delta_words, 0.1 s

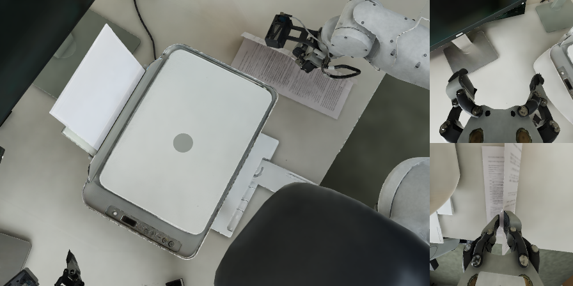R 199 1154 509, -32 94 13, 39 0 92, 8. L -334 1069 18, -54 59 60, 74 -2 67, 120. Camera 1257, 0 97 26, 100 0 0

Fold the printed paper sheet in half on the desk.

R left 3 down 5 near 8 tipaway 0 close 8
